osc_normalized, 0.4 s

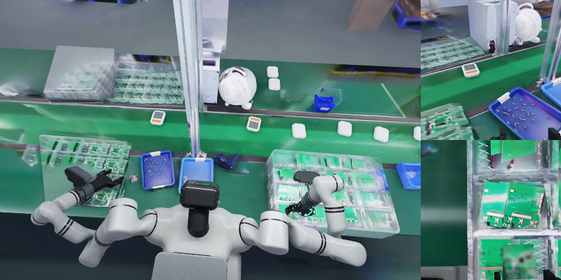R 167 -410 147, 1 5 -100, 4 -100 -5, 62. L 240 404 215, 74 -35 -58, -43 -90 0, 62. Camera -197 -40 1251, 54 3 -84, 8 -100 2

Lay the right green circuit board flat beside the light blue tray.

[0.029, -0.003, -0.033, -0.003, 0.003, -0.003, -1.00, 0.000, 0.000, 0.000, 0.000, 0.000, 0.000, -1.00]
